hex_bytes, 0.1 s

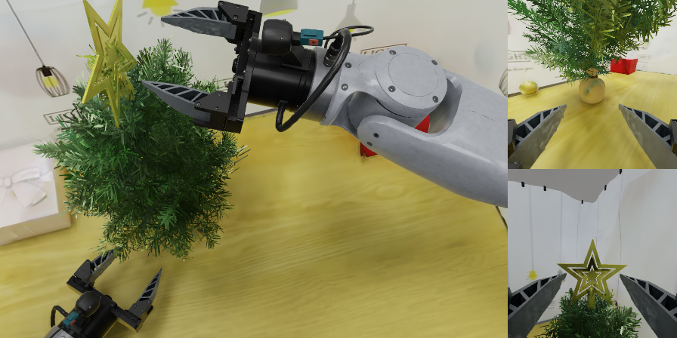R -93 372 324, -98 -17 14, 15 -1 99, 81. L -199 793 220, 49 17 85, 86 0 -50, 82. Camera 843, 0 89 45, 100 0 0

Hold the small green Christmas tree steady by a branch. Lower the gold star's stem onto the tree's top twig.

done
